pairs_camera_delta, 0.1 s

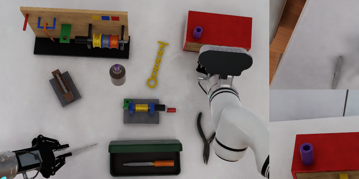R 193 -76 946, 8 -48 87, 99 12 -3, 30. L -156 139 864, 62 -5 78, -37 -90 24, 13. Camera 916, 0 -26 -96

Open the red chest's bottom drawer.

R: position x=+0 y=+0 z=+0 rotation rx=+0.0 ry=+0.0 rz=+0.1 grip=-4 | L: position x=+0 y=+0 z=+0 rotation rx=+0.0 ry=+0.0 rz=+0.1 grip=-1
